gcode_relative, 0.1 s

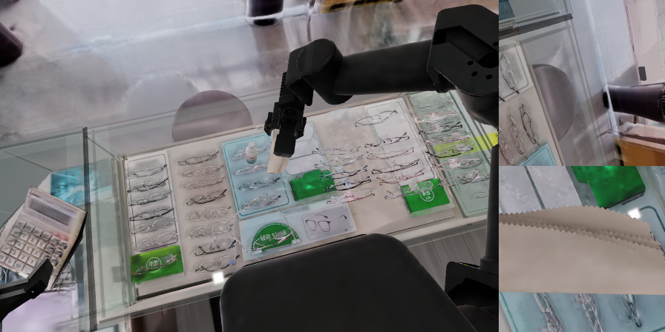R 465 -130 7, 0 0 -100, 39 92 0, 68. L 256 434 227, 75 -34 -58, -39 -92 4, 107. Camera 162 43 732, 30 -7 -95, -23 -97 0

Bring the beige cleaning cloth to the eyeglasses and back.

T1 G91 G1 X0.3 Y0.0 Z0.5 A0.1 B-0.1 C0.0 S60.3
